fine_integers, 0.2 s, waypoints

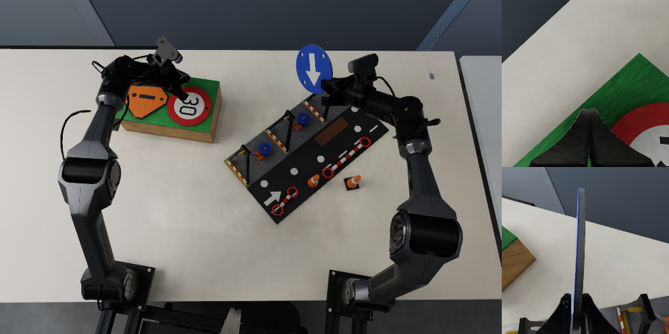R 509 -199 228, 60 62 -51, 55 -78 -31, 5. L 569 182 131, 44 -51 -74, -75 -66 1, 0. Camera 43 -14 970, 30 0 -95, 4 -100 1
50860,-19885,22803,-22752,-5091,-11105,488,56852,18161,13108,24362,-11065,9414,0

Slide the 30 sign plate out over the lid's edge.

50317,-20754,19830,-22544,-5248,-10393,0,56852,18160,13124,24359,-11065,9426,0
